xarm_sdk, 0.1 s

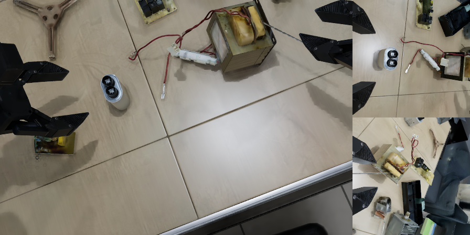R 415 -247 168, 60 47 -65, 63 -78 1, 40. L 458 157 105, 12 -59 -80, -98 -19 0, 81. Camera 151 -66 901, 26 8 -96, -28 -95 -16
right.set_servo_cartesian([414.9, -247.5, 168.3, 179.1, -49.7, 39.5])
right.set_gripper_position(329)
left.set_servo_cartesian([457.7, 157.4, 105.2, -179.6, -36.8, -79.4])
left.set_gripper_position(667)

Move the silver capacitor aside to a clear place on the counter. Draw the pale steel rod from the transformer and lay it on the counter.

right.set_servo_cartesian([415.5, -242.6, 155.7, 180.1, -49.1, 39.6])
right.set_gripper_position(324)
left.set_servo_cartesian([460.4, 146.9, 108.5, -179.8, -35.2, -84.1])
left.set_gripper_position(665)
